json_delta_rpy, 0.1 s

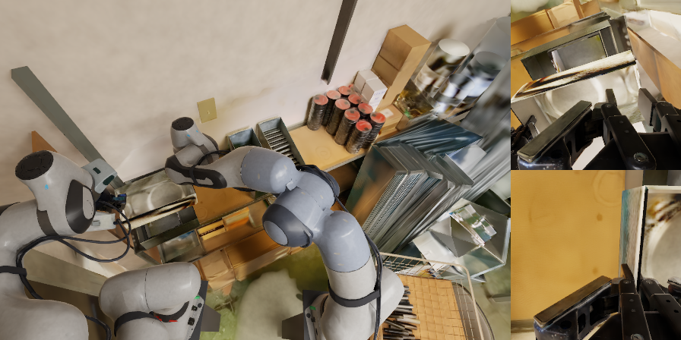R 439 306 141, -6 11 -99, -49 86 12, 5. L 214 459 341, 15 3 -99, -21 98 0, 30. Camera -84 13 1117, 53 2 -85, 8 -100 2

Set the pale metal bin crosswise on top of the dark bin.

{"right": {"grip": 0.00}}
